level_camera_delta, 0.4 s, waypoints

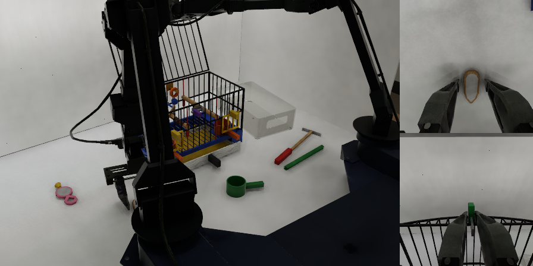R -135 310 1213, -54 33 77, 82 -1 57, 12. L -149 654 795, 1 100 -3, 94 0 34, 46. Camera 668, 0 50 87, 100 0 0

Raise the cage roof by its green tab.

R499501502500500500518 L499486503501501501499
